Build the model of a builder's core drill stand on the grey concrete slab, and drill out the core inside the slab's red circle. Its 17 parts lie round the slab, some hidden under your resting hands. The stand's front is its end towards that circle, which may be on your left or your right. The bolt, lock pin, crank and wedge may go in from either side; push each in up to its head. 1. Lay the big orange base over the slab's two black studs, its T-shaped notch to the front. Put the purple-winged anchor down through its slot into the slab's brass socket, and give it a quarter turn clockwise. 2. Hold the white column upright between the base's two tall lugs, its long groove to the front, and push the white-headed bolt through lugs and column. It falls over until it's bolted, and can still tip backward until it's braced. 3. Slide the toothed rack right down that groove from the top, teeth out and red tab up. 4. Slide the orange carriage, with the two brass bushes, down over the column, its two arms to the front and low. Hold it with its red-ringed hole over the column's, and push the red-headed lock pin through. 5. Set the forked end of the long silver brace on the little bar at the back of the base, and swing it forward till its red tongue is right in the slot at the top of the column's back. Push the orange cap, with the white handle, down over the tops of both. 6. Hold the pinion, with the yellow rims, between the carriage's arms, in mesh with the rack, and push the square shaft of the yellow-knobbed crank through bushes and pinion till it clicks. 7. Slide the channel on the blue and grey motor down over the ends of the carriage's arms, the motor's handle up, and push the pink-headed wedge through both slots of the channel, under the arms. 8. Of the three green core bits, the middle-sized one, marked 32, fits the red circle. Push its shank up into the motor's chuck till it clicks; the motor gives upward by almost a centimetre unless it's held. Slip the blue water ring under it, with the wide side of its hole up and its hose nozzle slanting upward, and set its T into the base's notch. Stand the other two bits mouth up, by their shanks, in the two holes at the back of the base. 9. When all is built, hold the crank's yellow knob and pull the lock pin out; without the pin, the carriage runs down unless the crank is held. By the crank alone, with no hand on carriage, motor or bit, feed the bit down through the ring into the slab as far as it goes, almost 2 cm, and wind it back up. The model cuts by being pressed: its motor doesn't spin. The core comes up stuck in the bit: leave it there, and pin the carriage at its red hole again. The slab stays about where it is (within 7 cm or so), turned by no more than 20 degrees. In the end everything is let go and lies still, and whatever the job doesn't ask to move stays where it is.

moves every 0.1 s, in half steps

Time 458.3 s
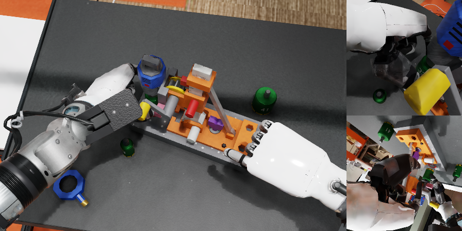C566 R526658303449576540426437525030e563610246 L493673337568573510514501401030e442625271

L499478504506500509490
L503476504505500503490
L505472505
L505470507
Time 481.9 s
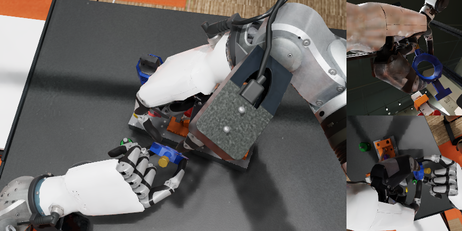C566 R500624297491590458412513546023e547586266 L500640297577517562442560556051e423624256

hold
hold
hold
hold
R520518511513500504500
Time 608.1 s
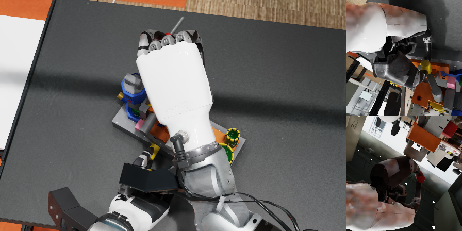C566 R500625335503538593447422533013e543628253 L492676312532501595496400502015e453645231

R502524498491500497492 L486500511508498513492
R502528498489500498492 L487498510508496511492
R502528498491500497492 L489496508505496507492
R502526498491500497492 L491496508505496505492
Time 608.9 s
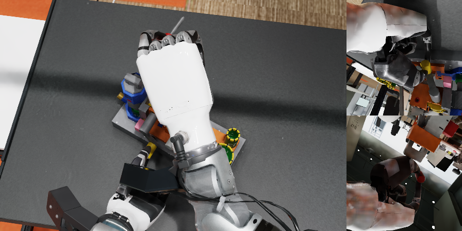C566 R500625335503538593447422533013e543629253 L491676312532500595502400499015e453645231

R502524498493500497492 L495494505
R502522498493500497492 L497496505
R502520498494502499492 L497496505
R502518498494502499492 L498496502
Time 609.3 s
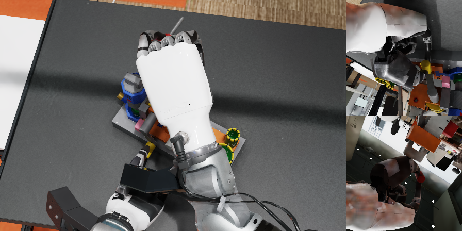C566 R500625335503537593447422533013e543629253 L490676313531500595502400499015e453645231

R502518498494502499492 L500496502
R502518498493500497492 L500496502
R502518498493500497492
R502518498493500497492
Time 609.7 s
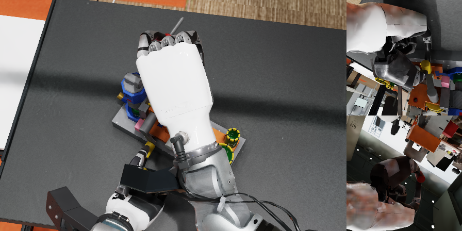C566 R500626335503537593447422533013e543629253 L490676313531500595503400499015e453645231

R502518498
R502518498
R502518500
R502518498
R502518500
R502518498
R502518498
R502518500
R502518500
R502518500
R502518498
R502518498
R502518498
R502522498494502499492 L500500500
R504526497491502497492 L498498502
R504530497491502497492 L496498503
R504532497489500496492 L494498503
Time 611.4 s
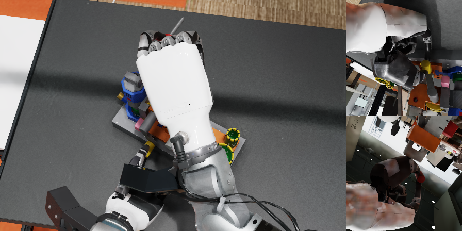C566 R500626335503538593447422533013e543629253 L490676313531499595503400498015e453645231

R504532497489502498492 L492498503
R504532497489502498492 L490498504500500502492
R506532497489502498492 L491500506503500504492
R504532497489502498492 L491500506
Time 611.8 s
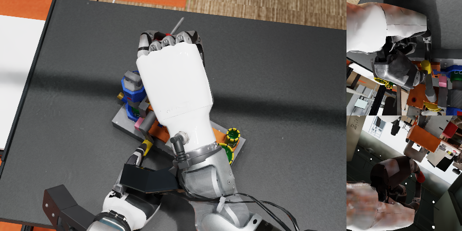C566 R500626335503538593447422533013e543629253 L489676313532499595504400498015e452645231

R504532497489502498492 L491500506503500504492
R504532497489502498492 L489500506503500506492
R504532497489500498492 L490500504503500506492
R504532497489500498492 L490500504503500506492
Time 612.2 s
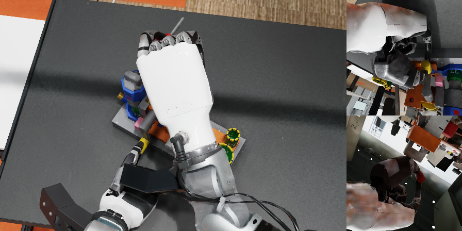C566 R500626335503537593447422533013e543629253 L487675314532498595506400496015e452645232

R504532497489502498492 L490500504503500506492
R504532497489502498492 L490500504503500506492
R504532497489502498492 L490500504503500506492
R504532497489502496492 L490500504503500506492
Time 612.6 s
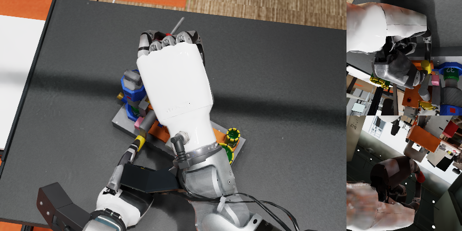C566 R500626335503537593447422533013e543629253 L486674315531496595509401493015e451645232

R504532497489502496492 L494502503
R504532497489502496492 L498504500
R503532495489502498492 L502506498
R503532495489500498492 L502506498
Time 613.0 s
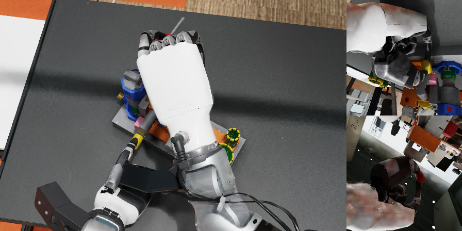C566 R500626335503538593447422533013e543629253 L485674316531496595510401492015e451645232

R504530497489500498492 L502506498
R502532498489500498492 L504506497
R504532497489502498492 L504506497
R504532497489502498492 L502506498
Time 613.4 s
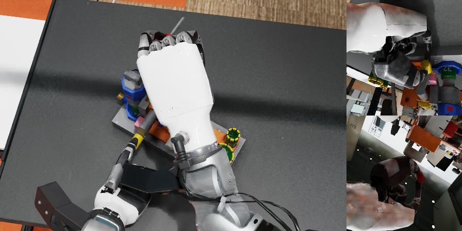C566 R500626335503537593447422533013e543628253 L485674316531496595510401492015e451645232

R504532497489502498492 L502504498
R504532497489502498492
R504532497489502498492
R503532495489502498492
R501532496489502498492
R502530498489502498492
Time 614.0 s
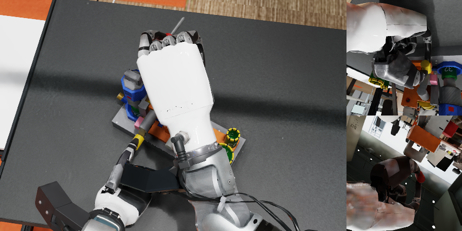C566 R500626335503537593447422533013e543629253 L485674315532496595510401492015e451645232

R503532495489502496492
R503532495489500496492
R501530496489500496492
R502532498489500498492
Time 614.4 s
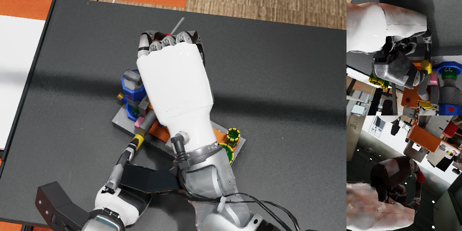C566 R500626335503538593447422533013e543628253 L485674315532496595510401492015e451645232

R504532497489502498492
R504530497489502498492
R504532497489502498492 L496498501501500504492
R504532497489502498492 L492494503503500506492
R504532497489502498492 L489492506503500508492
R504532497489502498492 L487490508505500507492
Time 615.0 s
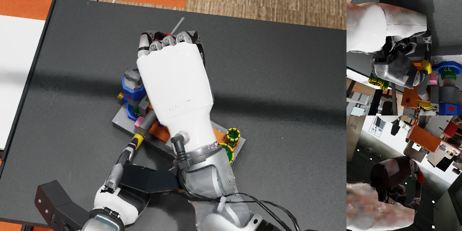C566 R500626335503538593447422533013e543628253 L485674316532496595512401492015e451645232

R504530497489502498492 L485486509505498507492
R502532498489502498492 L485484509508498509492
R501532496489500498492 L483482509506498509492
R504532497489500498492 L485482509506500509492
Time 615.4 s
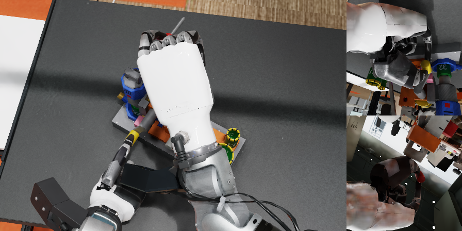C566 R500626335503537593447422533013e543629253 L483672317532496595517402490015e450644233

R501530496489500496492 L487480508505500507492
R501532496489502498492 L489482508507500507492
R501532496489502498492 L489482508507500507492
R504530497489502498492 L489480508508500509492
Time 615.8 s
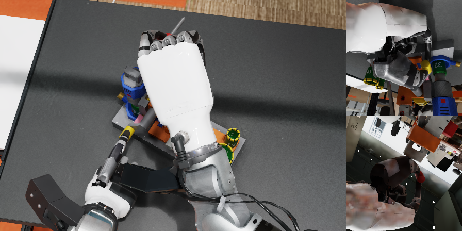C566 R500626335503538593447422534013e543629253 L481670318532494595521403487015e449644233

R501530496489500496492 L491478506505500507492
R501532496489500496492 L491478506505500507492
R501532496489500496492 L495484505505500505492
R502530498491502497492 L498492502
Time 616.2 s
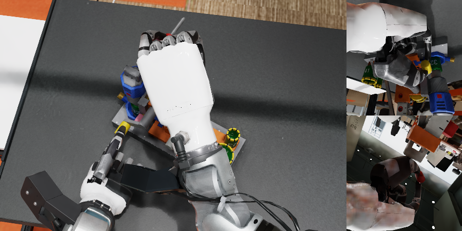C566 R500626335503538593447422534013e543628253 L480667319532493594524404485015e448644233

R502532498491502497492 L498496502
R504530497491502497492
R501530496489500496492
R501532496489500496492
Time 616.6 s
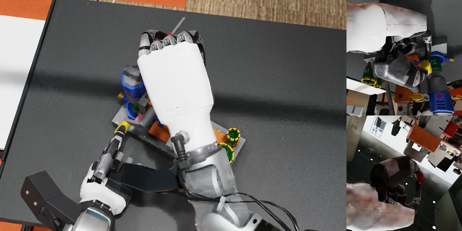C566 R500626335503537593447422533013e543629253 L480667319532493594525404484015e448644233

R501532496489500496492
R501530496489500498492
R501530496489500498492
R501530496489500498492
R501532496489502498492
R501532496489502498492
R502530498489502498492
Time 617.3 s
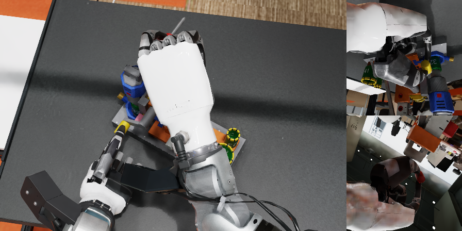C566 R500626335503538593447422534013e543628253 L480667319532493594525404484015e448644233

R501530496491500497492
R501532496489500498492
R501530496489500498492
R501532496489500496492
